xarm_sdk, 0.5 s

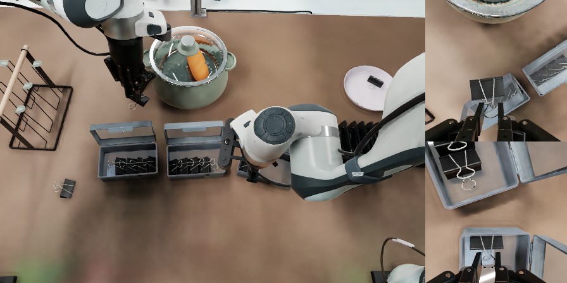R 339 -152 45, 22 -6 -97, 95 -21 23, 20. L 460 167 201, -25 5 -97, -52 -85 9, 21. Camera -8 2 863, 45 -4 -89, -2 -100 4
right.set_servo_cartesian([338.5, -151.8, 45.1, 166.8, 0.5, 77.2])
right.set_gripper_position(196)
left.set_servo_cartesian([460.3, 167.3, 201.5, 174.6, 13.6, -32.7])
left.set_gripper_position(205)

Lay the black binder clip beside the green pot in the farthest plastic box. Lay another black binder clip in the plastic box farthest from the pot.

right.set_servo_cartesian([340.4, -147.6, 42.5, 166.6, 0.5, 77.2])
right.set_gripper_position(322)
left.set_servo_cartesian([450.0, 148.4, 203.5, 174.5, 13.2, -30.7])
left.set_gripper_position(0)
